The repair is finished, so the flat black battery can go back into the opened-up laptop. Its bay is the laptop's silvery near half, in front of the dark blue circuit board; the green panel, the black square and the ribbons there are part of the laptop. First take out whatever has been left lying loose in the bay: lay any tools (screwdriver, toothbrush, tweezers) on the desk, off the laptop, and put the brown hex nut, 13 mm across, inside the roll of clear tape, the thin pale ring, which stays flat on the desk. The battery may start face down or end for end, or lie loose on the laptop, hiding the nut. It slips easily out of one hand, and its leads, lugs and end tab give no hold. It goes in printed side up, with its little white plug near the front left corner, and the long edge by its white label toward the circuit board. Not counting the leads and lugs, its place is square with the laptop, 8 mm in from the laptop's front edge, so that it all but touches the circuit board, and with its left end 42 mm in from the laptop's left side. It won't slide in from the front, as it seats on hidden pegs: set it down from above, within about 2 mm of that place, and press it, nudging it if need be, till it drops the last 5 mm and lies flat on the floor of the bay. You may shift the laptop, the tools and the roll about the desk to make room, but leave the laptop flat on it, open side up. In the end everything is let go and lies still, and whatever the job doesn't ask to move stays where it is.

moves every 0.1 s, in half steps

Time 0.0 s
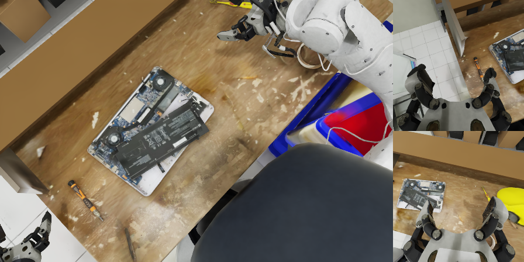C577 R521678361429556542550499586121e627677300 L398705242463561570589502545120e483697155

Le488490475
Le475478451
L501504498e469468439
L504506498e468464441
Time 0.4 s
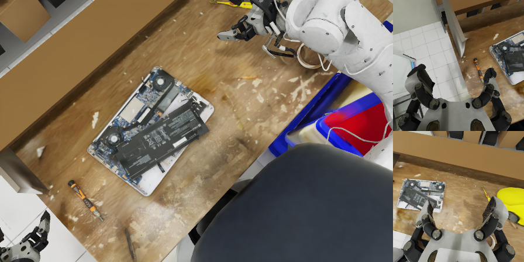C577 R521678361429556542550499586121e627677300 L398704242463560570589501546120e479694148

L504506498e467462443
L504506498e466458447
L502506497e465456452
L502506497e466452454
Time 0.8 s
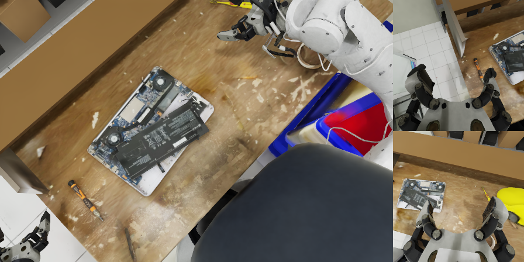C577 R521678361429556542550499586121e627677300 L398704242463560570589502546120e471684137

L504506498e464450458
L504506498e463446462
L504506498e463444465
L502506497e463442469
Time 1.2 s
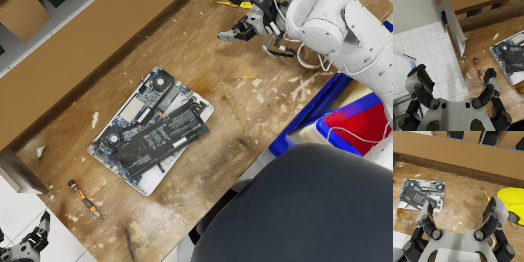C577 R521678361429556542550499586121e627677300 L398704242463560570589501546120e464673129

L504506498e464440475
L504506498e463438479
L504506498e464436482
L502506497e465436488
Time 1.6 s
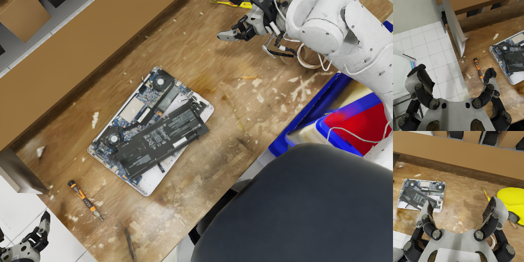C577 R521678361429556542550499586121e627677300 L398704242463560570589501546120e457661125

L502506497e467436492
L502506497e466434496
L502506497e466432500
L502506497e468432504
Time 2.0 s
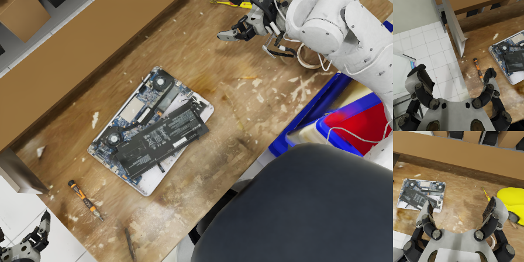C577 R521678361429556542550499586121e627677300 L398705242463561570589501546120e450648125

L501504498e469434510
Le471434514
Le473434518
Le479450517
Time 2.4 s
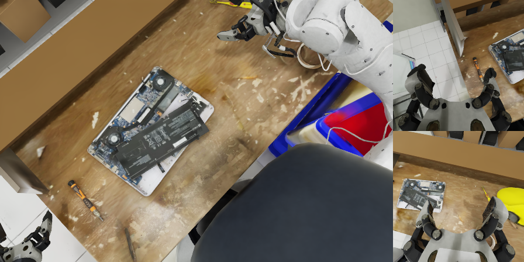C577 R521678361429556542550499586121e627677300 L399705242464561570589501545120e445636127

L497498498e486466513
L496494499e492478509
L496494502e493482507
L496494502e494486505
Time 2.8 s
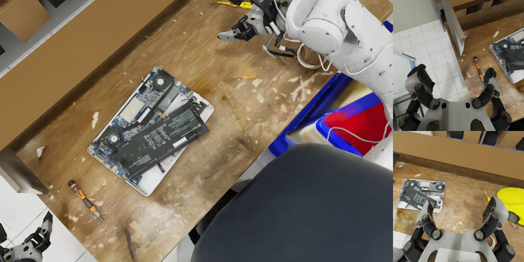C577 R521678361429556542550499586121e627677300 L399706242464562570589502545120e443631129

L496494502e495486507
L494492501e495484507
L494494501e494482508
L496494502e489476512
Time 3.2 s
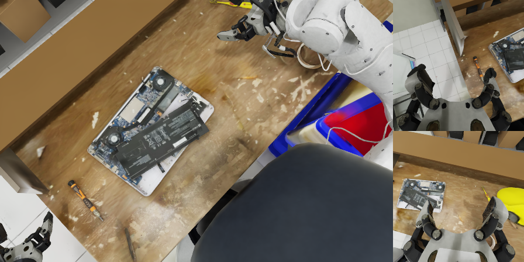C577 R521678361429556542550499586121e627677300 L399706242464562570589502545120e443630129

L496494502e486466520
L496492502e481446528
L495490504e476424542
L493490503e471404555
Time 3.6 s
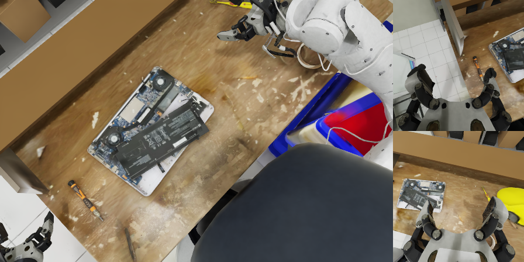C577 R521678361429556542550499586121e627677300 L399706242464562570589501545120e441627132

L493490500e467386572
L487490494e467374582
L474488477495496507500e477376582
L471488472494496508500e490400571
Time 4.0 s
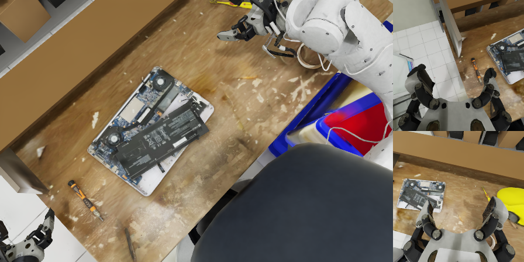C577 R521678361429556542550499586121e627677300 L400706244465561571589499545120e436612142

L487494486497500505500e494434561
Le496454555
L501504498
L502506497
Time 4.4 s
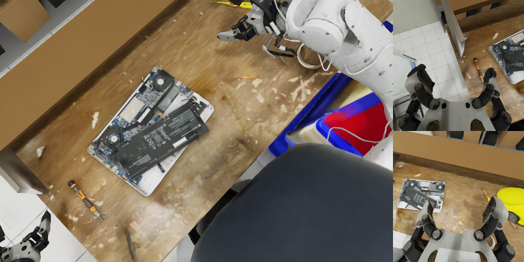C577 R521678361429556542550499586121e627677300 L398704242463561570589502545120e436602152

L501504496
hold
hold
hold
hold
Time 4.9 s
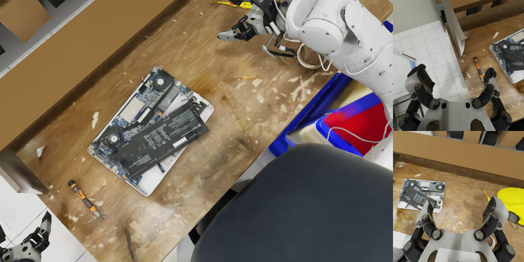C577 R521678361429556542550499586121e626677300 L398705242463561570589502545120e435603153

R491508492499494494460 L512504508501494496460
R484516484498490492460 L526506515503488492460
R473528472497484486460 L551514528506484487460
R465536463495478479460 L565520533508478481460
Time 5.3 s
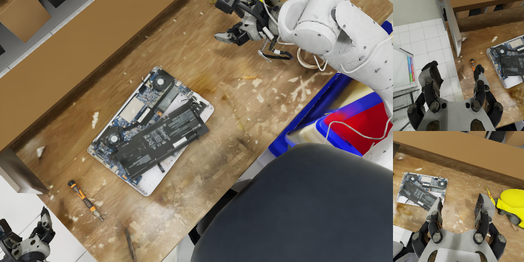C577 R517682356430562535542498590072e625675304 L403706245459561568584495555071e434605153

R472526473496482485460 L557516527506484485460
R473524476497484486471e488468535 L555516529506486485472
R467534467495480482486e478470538 L559518531508480481488
R472528473497482483500 L557516527506484485500
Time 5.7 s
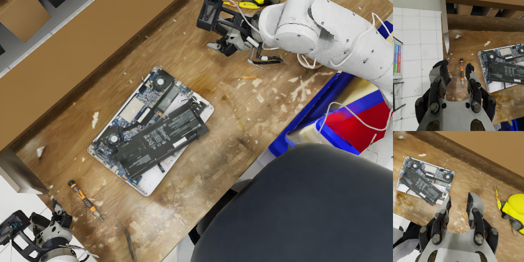C577 R511689350434571523530496595037e622670311 L413709250457563565574483565038e431612157

R471524472499482484500 L558518528506484485500
R462530467497478483500 L563520532507478483500
R467526470496482485500e462490527 L558518528506484485500
R468524473496482485500e461486529 L560518529506486485500
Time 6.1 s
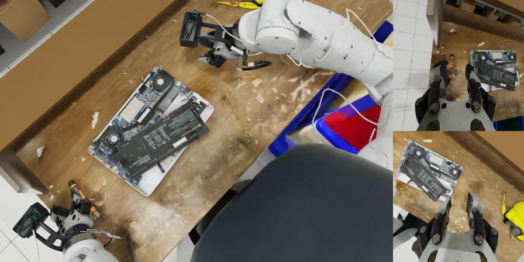C577 R505695344440579513516496599036e613670316 L422712256454564562562473574037e428619164

R467530470498478482500 L562518531507480483500
R467526470497482486500 L558516528506486485500
R466526472495482487500 L558516528506484485500
R464532468495480482500e446486526 L560518532507478483500
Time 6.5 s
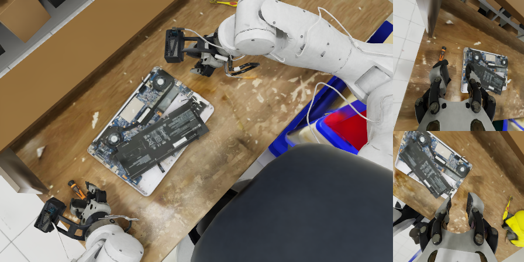C577 R499702337449586502501498600036e603671319 L433715261452566558547464581037e427626174

R467526470496484485500e457474526 L557516530506484485500
R469524474499482484500 L555516529506484485500
R466530469498478482500 L558518533508478481500
R468528468496482485500 L554516530507484486500
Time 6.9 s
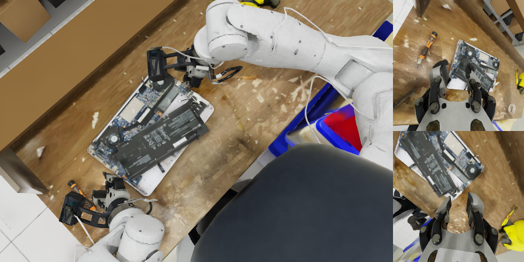C577 R493708330460592494488501599036e592669322 L443718266452569554531455584037e427634185

R467526470496482485500e446478514 L553516529507484486500
R464532468495480482500e437470517 L559518531507478483500
R471526475499482484500 L552514526506484485500
R471526472497482483500 L554514528506484485500
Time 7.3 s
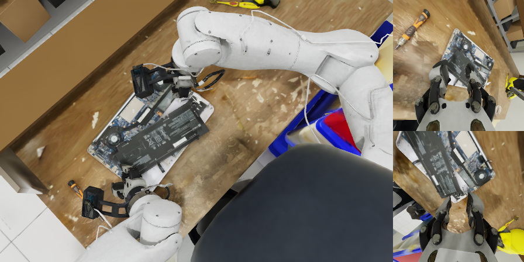C577 R487714324472595487475506597036e580665324 L453721271452571551514449585037e430641195

R465532466495478482500 L559518531507478483500
R471526472497482486500 L554514530506482485500e525518559
R471526475499484484500e435468499 L551516528506482485500e528510558
R466534469496480481500e418462492 L554514535509478484500
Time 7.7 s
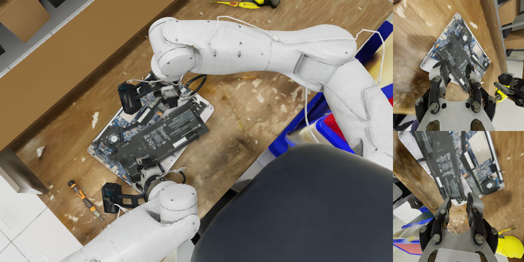C577 R480720317486597481463513592036e567661324 L463725277453574547495444583037e436646206

R469526474497482483500 L548512529506482487500
R470526477499482484500 L552514526506482485500e533510550
R469532471498480482500 L555518529507478483500e539502556
R472528471497482483500 L548510529506484487500
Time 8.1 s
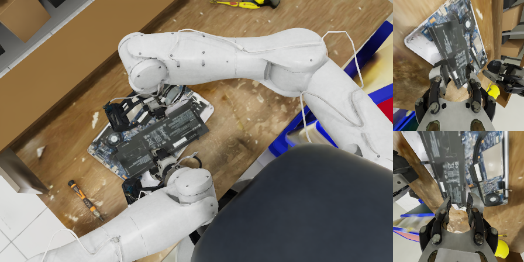C577 R475726311499597477453520586036e553657320 L473728282455577544479442579037e442649215

R478526482499488487500 L537514523504486491500
R481528489500490490500 L533520518504488491500e529498535
R484526484498490492500e450484467 L531522514504490491500e528486537
R486520488498494492500e456482472 L520512514503492495500
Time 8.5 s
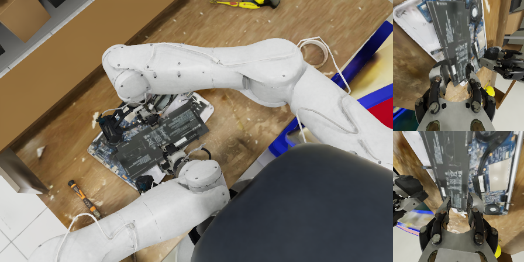C577 R471732307508597475448525581036e542655313 L480731285456579543468442575037e447649222

R491514499502494494500 L515510510502494497500
R496514499 L511514505e515484520
R498514499 L506516502e514474522
R500516500e491484496 L498510503
